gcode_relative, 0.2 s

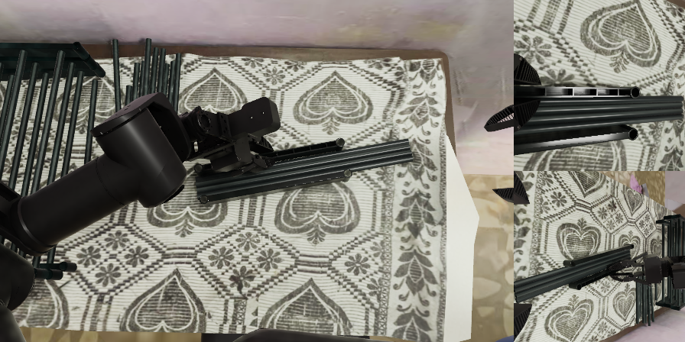R 364 -279 194, -2 78 -62, 100 2 -1, 94. L 414 51 37, 11 -51 -85, -98 -21 0, 15. Camera 166 28 851, 26 5 -96, 3 -100 -4

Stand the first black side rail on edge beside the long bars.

T1 G91 G1 X0.0 Y0.0 Z0.0 A0.0 B0.0 C0.0 S94.4
T2 G91 G1 X0.3 Y0.2 Z0.0 A0.0 B0.0 C0.0 S0.0
